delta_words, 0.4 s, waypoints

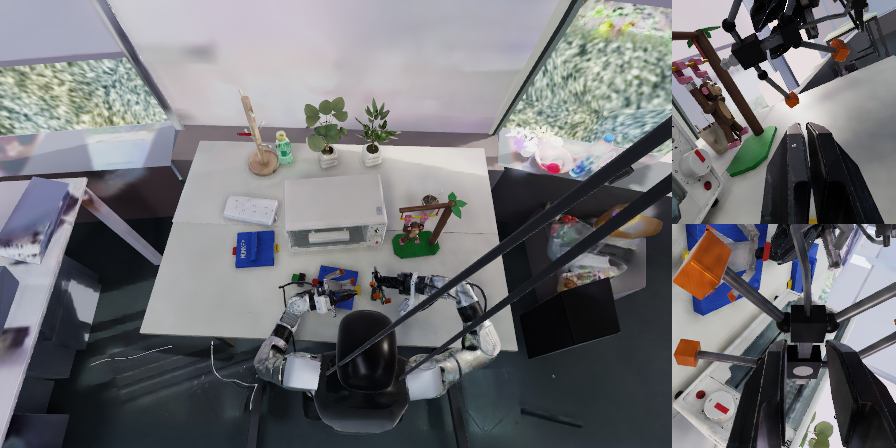R 117 972 339, -87 43 24, -47 -87 -13, 19. L 42 1030 321, 97 -14 18, 23 47 -85, 0. Camera 1137, -1 88 47, 100 1 0

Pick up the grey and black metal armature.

R left 23 up 15 away 1 tipaway 1 ccw 2 tipleft 6 close 19 L right 0 tipaway 0
